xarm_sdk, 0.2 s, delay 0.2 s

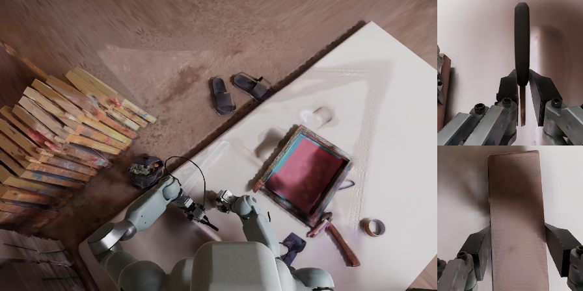R 392 26 26, 25 37 -89, 82 -57 0, 50. L 276 91 87, -39 -55 -73, -82 58 0, 12. Camera 53 22 1569, 39 1 -92, 0 -100 -1
right.set_servo_cartesian([391.9, 25.6, 25.7, -179.8, -26.5, 55.1])
right.set_gripper_position(420)
left.set_servo_cartesian([276.4, 91.0, 87.5, 180.0, -42.7, -125.4])
left.set_gripper_position(104)

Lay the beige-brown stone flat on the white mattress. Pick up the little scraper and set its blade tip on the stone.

right.set_servo_cartesian([394.7, 29.1, 15.7, -179.9, -27.0, 55.3])
right.set_gripper_position(70)
left.set_servo_cartesian([275.1, 90.1, 87.3, 179.9, -43.0, -125.2])
left.set_gripper_position(0)
